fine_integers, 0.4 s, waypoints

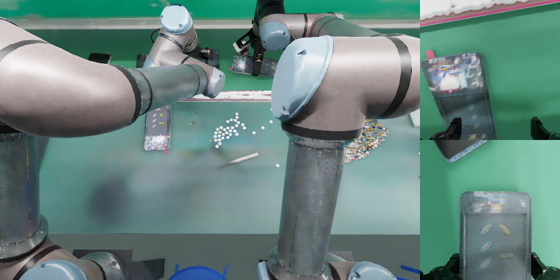R 737 -167 16, -1 1 -100, -99 14 1, 87. L 739 66 53, 40 -10 -91, 16 99 -3, 87. Camera 73 0 780, 42 1 -91, 1 -100 -1
73722,-16692,1631,20574,-23736,-142,8681,73874,6553,5253,2130,27125,-921,8693

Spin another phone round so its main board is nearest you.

73831,-16073,1481,23958,-20310,-149,7044,72903,8361,5886,2764,26375,-1140,8760
